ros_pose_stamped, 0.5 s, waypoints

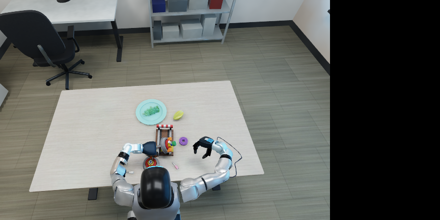R 228 -258 150, -64 52 -57, 64 77 -1, 41, tips -56 57 113, -53 105 120, -62 49 36. L 275 34 80, 10 -5 -99, -26 -97 2, 10, tips 0 73 121, 0 91 127, 42 42 54. Camera -154 -32 1215, 56 -3 -83, -7 -100 -1
right_pose: {position: {x: 0.2283, y: -0.2583, z: 0.1501}, orientation: {x: -0.303, y: -0.832, z: -0.153, w: 0.439}}
right_gripper: {position: 0.0407}
right_thumb: {thumb_x: -0.0559, thumb_y: 0.0569, thumb_z: 0.1129}
right_index: {index_x: -0.0530, index_y: 0.1052, index_z: 0.1203}
right_middle: {middle_x: -0.0620, middle_y: 0.0488, middle_z: 0.0359}
left_pose: {position: {x: 0.2753, y: 0.0338, z: 0.0796}, orientation: {x: 0.990, y: -0.128, z: 0.053, w: 0.017}}
left_gripper: {position: 0.0096}
left_thumb: {thumb_x: 0.0000, thumb_y: 0.0733, thumb_z: 0.1213}
left_index: {index_x: -0.0005, index_y: 0.0906, index_z: 0.1272}
left_middle: {middle_x: 0.0418, middle_y: 0.0418, middle_z: 0.0541}

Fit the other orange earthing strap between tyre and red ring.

right_pose: {position: {x: 0.2283, y: -0.2582, z: 0.1501}, orientation: {x: -0.302, y: -0.832, z: -0.153, w: 0.440}}
right_gripper: {position: 0.0461}
right_index: {index_x: -0.0528, index_y: 0.1044, index_z: 0.1202}
left_pose: {position: {x: 0.2738, y: 0.0365, z: 0.0692}, orientation: {x: 0.990, y: -0.128, z: 0.051, w: 0.010}}
left_gripper: {position: 0.0000}
left_thumb: {thumb_x: 0.0000, thumb_y: 0.0735, thumb_z: 0.1212}
left_index: {index_x: -0.0004, index_y: 0.0909, index_z: 0.1273}
